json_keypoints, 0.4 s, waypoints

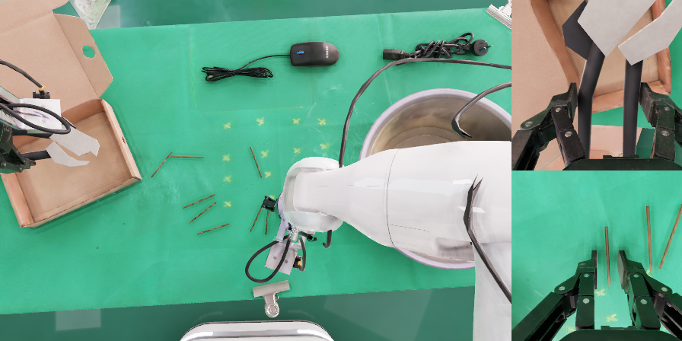R 311 -91 13, 0 0 -100, 31 95 0, 22. L 430 372 177, 2 4 -100, -99 -12 -2, 64. Camera 252 -20 953, 16 0 -99, -2 -100 0
{"right": {"points": [310.7, -90.7, 132.6, 304.3, -110.6, 12.6, 317.5, -70.7, 12.6]}, "left": {"points": [428.2, 366.6, 296.7, 388.6, 366.9, 175.8, 472.2, 376.9, 177.8]}}

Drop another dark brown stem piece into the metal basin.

{"right": {"points": [311.3, -90.3, 132.6, 308.3, -99.1, 12.6, 314.6, -80.1, 12.7]}, "left": {"points": [428.0, 366.8, 296.5, 409.0, 369.5, 176.1, 451.7, 374.6, 177.2]}}
